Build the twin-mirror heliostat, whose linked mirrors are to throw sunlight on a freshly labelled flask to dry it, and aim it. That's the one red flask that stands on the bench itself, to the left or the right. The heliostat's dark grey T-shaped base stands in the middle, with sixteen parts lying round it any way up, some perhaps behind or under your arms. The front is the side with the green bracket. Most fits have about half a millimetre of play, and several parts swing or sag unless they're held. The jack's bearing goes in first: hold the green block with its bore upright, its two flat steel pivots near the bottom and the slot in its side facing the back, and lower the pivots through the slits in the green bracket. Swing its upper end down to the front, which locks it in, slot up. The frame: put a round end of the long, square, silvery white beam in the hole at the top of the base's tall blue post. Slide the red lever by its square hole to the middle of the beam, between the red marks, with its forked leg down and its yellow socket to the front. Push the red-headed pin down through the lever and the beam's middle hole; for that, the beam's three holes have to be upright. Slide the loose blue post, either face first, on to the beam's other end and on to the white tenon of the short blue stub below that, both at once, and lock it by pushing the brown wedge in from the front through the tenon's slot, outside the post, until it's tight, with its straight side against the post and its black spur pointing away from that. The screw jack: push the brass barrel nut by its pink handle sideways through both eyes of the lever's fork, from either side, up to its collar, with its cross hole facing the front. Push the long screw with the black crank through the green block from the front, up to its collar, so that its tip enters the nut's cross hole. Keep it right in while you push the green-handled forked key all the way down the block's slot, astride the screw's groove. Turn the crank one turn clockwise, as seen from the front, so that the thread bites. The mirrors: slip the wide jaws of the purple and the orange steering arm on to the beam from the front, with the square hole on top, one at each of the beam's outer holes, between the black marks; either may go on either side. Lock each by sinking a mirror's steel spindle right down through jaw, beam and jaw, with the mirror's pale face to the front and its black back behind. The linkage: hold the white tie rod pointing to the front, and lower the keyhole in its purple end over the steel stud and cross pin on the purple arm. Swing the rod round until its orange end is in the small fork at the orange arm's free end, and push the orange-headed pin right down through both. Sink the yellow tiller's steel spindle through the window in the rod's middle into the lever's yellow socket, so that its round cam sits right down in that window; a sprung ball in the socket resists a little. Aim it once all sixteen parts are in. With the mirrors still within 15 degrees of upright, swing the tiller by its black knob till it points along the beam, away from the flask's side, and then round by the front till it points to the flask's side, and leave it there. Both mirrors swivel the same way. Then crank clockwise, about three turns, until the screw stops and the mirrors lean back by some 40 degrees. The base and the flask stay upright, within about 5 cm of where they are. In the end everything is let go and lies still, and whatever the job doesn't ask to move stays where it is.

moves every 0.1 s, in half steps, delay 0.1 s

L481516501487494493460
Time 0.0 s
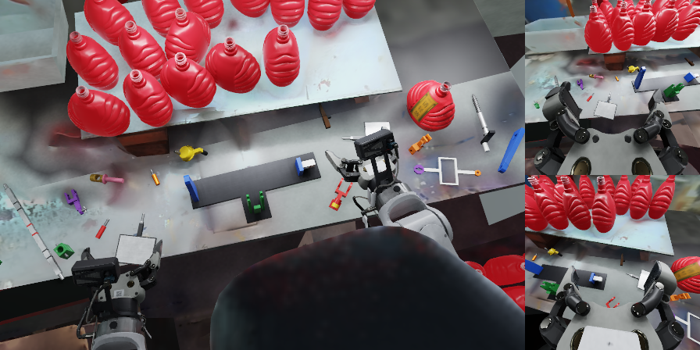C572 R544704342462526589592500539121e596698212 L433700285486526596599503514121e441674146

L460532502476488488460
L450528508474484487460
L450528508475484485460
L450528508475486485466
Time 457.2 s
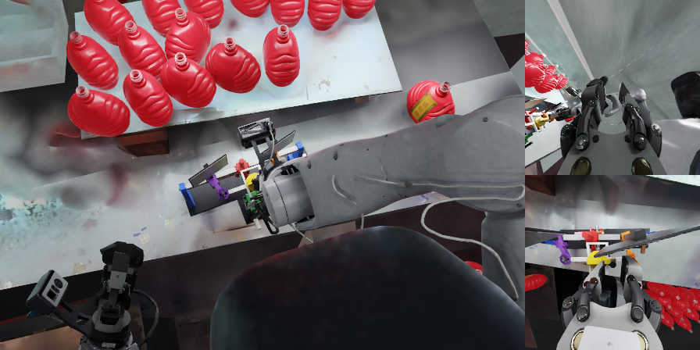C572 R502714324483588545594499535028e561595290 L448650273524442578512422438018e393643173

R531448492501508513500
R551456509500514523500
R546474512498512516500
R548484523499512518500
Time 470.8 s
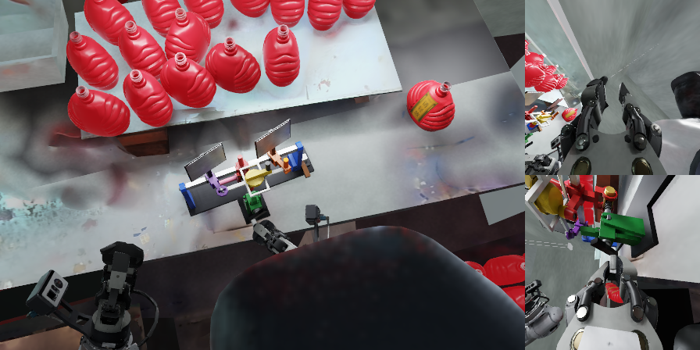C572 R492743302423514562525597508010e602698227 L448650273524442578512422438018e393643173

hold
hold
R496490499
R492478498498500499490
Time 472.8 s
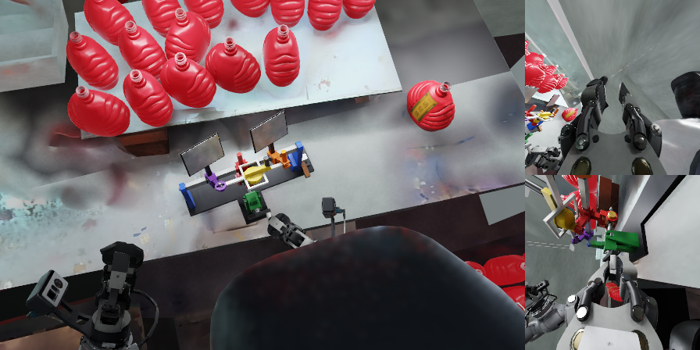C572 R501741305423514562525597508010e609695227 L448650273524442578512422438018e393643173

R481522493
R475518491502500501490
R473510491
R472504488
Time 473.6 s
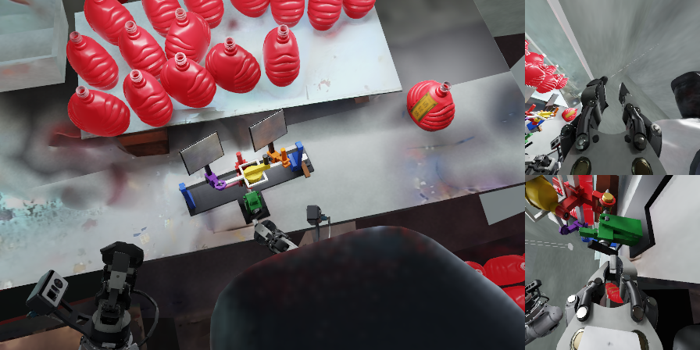C572 R493744302423514563524597509010e602698226 L448650273524442578512422438018e393643173

R491474496502500501490
R497472497
R506474502
R512476503
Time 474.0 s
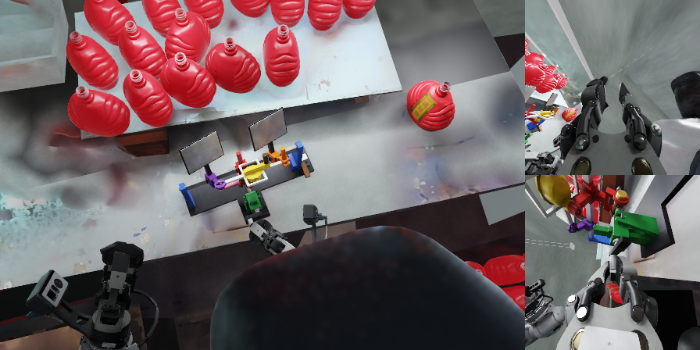C572 R491738302423513563524597510010e602697225 L448650273524442578512422438018e393643173

R519482505502500501490
R523486508
R527492509
R528498510502500501490
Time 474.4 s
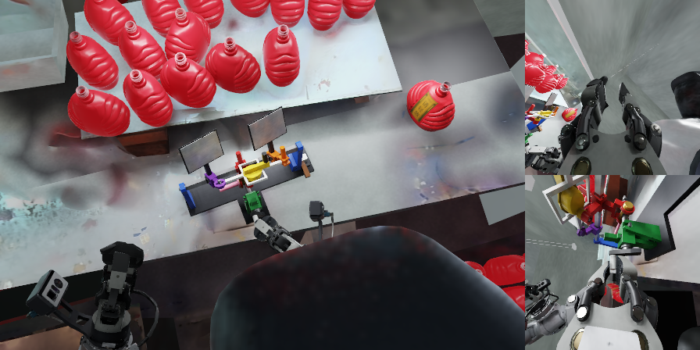C572 R494734303423512563524597510010e606696225 L448650273524442578512422438018e393643173

R528506510
R528514510
R524520510502500501490
R522526510
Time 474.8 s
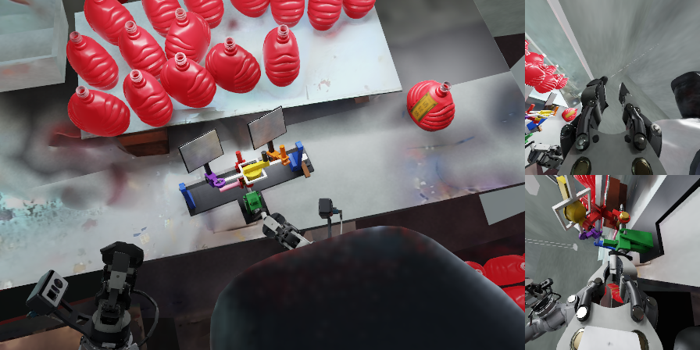C572 R499735305423510563522597512010e608695226 L448650273524442578512422438018e393643173

R514532508e489506495
R507534504502500499490e483508495
R504522501
R498520501
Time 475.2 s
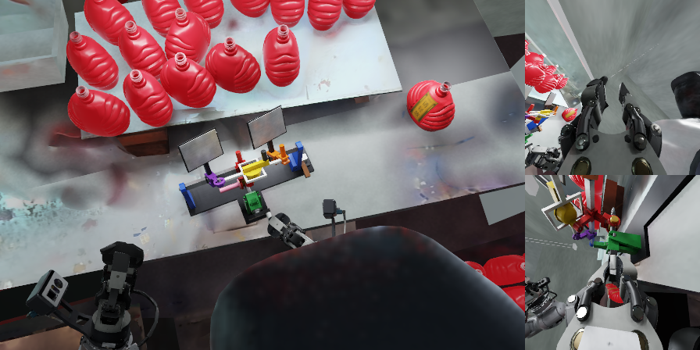C572 R502740305423509563522597513010e607696225 L448650273524442578512422438018e393643173

R494518500
R492520498
R496512499
R494510498502500501490
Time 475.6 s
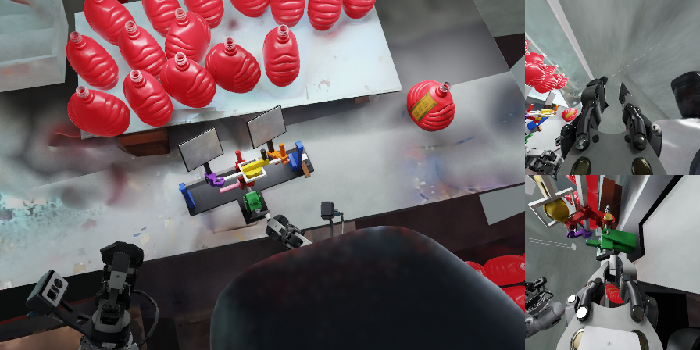C572 R501743305423509563522597513010e605697226 L448650273524442578512422438018e393643173

R490510497
R486512496
R486510496
R492506498
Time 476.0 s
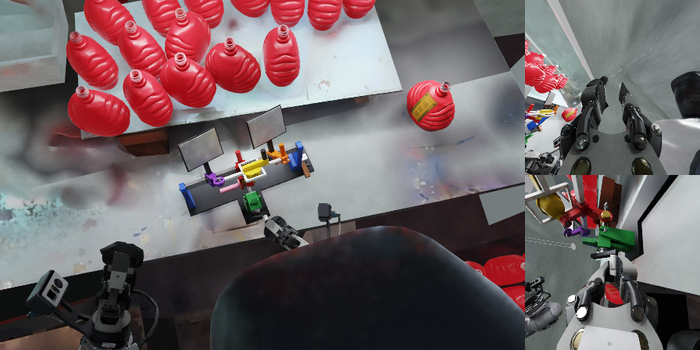C572 R499745305423508563522596514010e603697226 L448650273524442578512422438018e393643173

R496504499
hold
hold
hold
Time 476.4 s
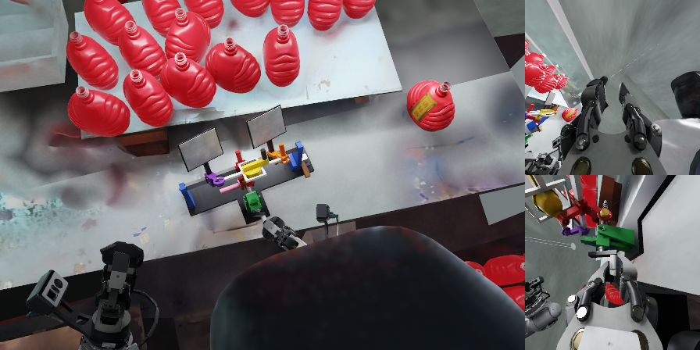C572 R498745305423508563522596514010e602698226 L448650273524442578512422438018e393643173

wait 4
R494502498
R491504496
R491504496
R489502495
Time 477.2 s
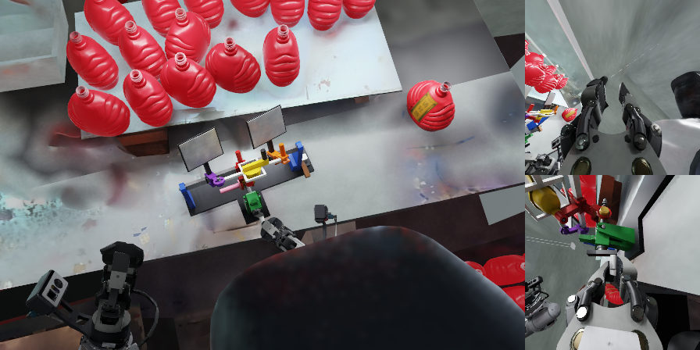C572 R497746304423508563522596514010e601698226 L448650273524442578512422438018e393643173

R487502494
R489500495502500501490
R489500495
R487498494
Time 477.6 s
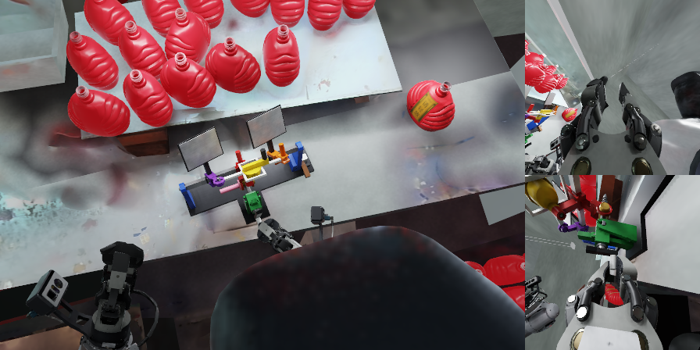C572 R495746304423508564522596515010e599699226 L448650273524442578512422438018e393643173

R489496495
R491494496502500501490
R489492495
R491494496
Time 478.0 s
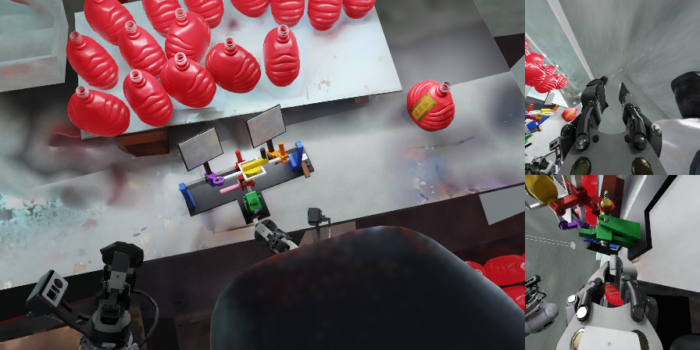C572 R494746303423507564522596516010e598699226 L448650273524442578512422438018e393643173

R493496496
R495496497
R495496497
R495496497
R495496497
R497496497
R497496497
R497496497
R497496497502498501519
R497496497502498501519
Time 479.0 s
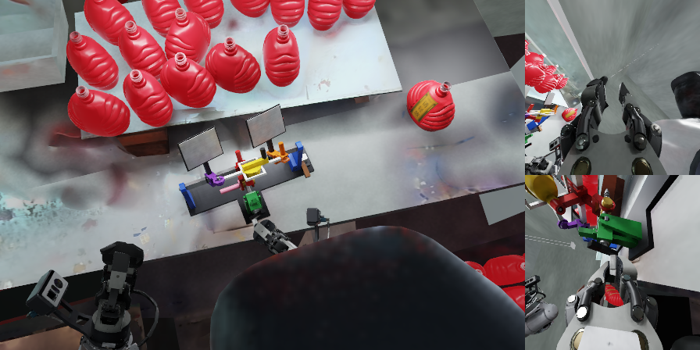C572 R493745303423507564522596516011e598699225 L448650273524442578512422438018e393643173

R498498499499500502515
R503500505
R503502503
R503502503
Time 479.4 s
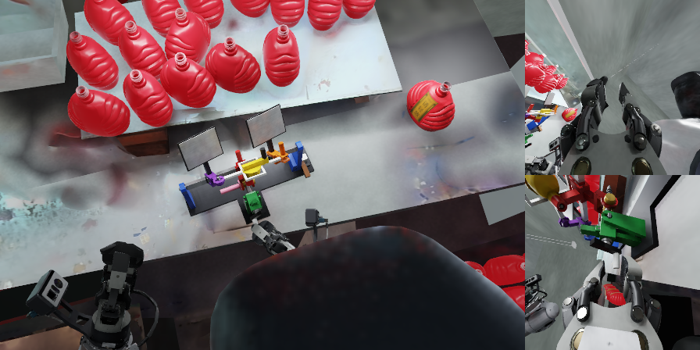C572 R492745302423506563521596516027e598699225 L448650273524442578512422438018e393643173

R503502503
R520500489
R534498474
R540500467
R535502470
R529500477
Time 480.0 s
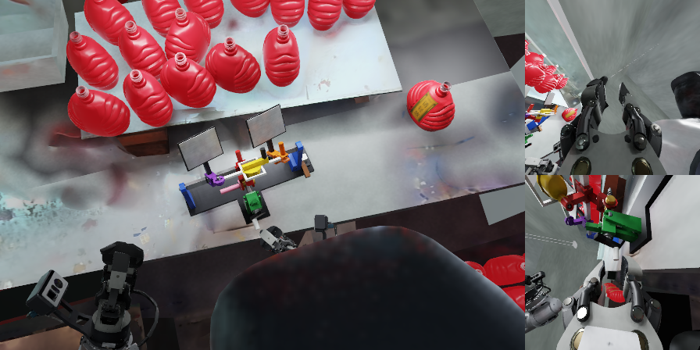C572 R498744298423506564521596516027e603697223 L448650273524442578512422438018e393643173

R519502484
R514500487
R514498487
R516500488
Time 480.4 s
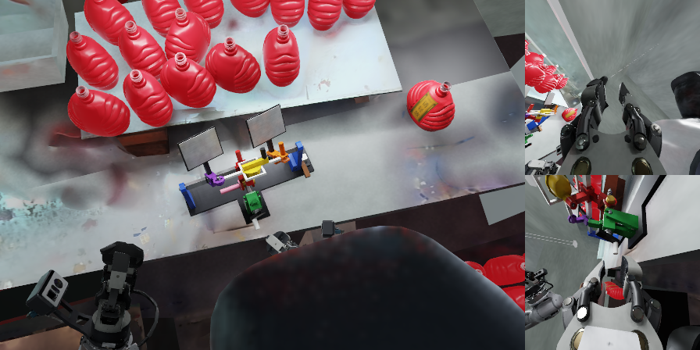C572 R501744295423506564521596516027e606695221 L448650273524442578512422438018e393643173

R514500487
R513500489
R513500489
R513500491
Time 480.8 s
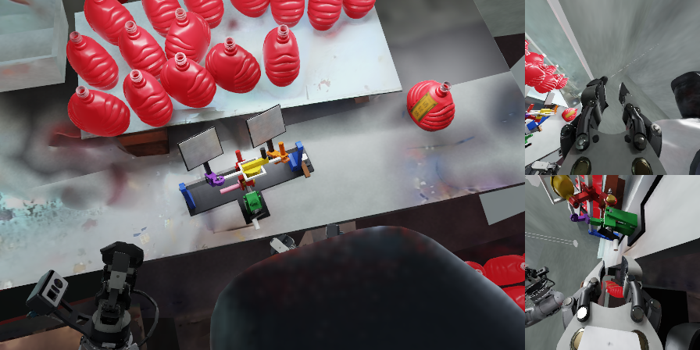C572 R504744293423506564521596516027e608694220 L448650273524442578512422438018e393643173

R508500494
R503500495
hold
hold
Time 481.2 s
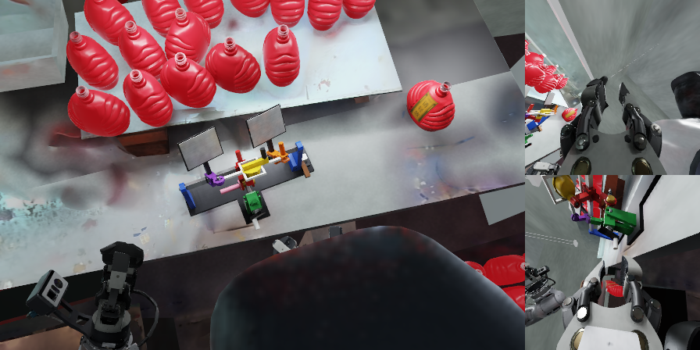C572 R505744292423506564521596516027e609694219 L448650273524442578512422438018e393643173

hold
hold
hold
hold
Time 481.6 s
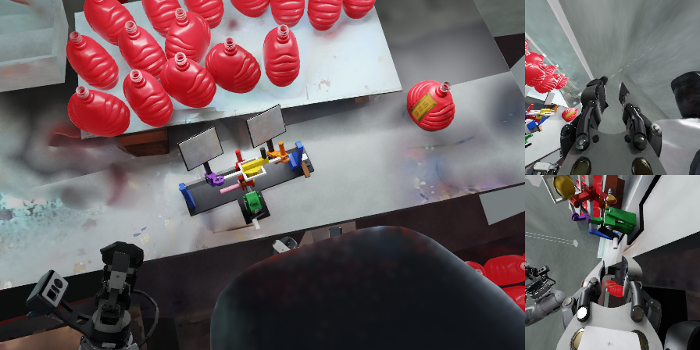C572 R505744292423506564521596516027e609694219 L448650273524442578512422438018e393643173

hold
hold
hold
hold
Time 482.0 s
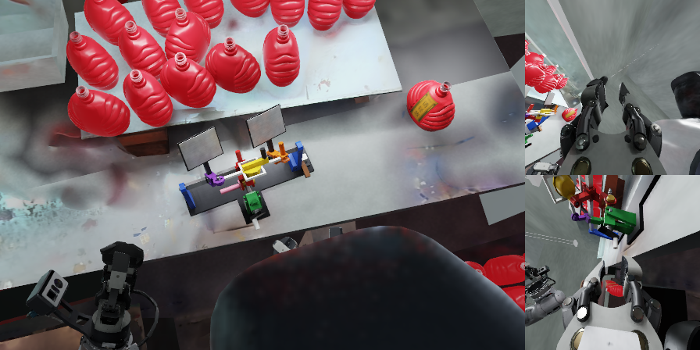C572 R505744292423506564521596516027e609694219 L448650273524442578512422438018e393643173

hold
hold
hold
hold
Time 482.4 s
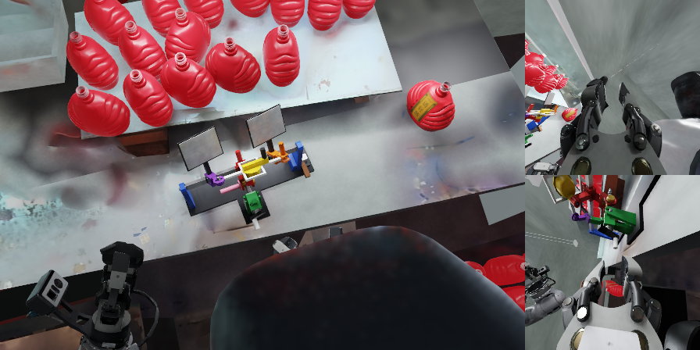C572 R505744292423506564521596516027e609694219 L448650273524442578512422438018e393643173

done
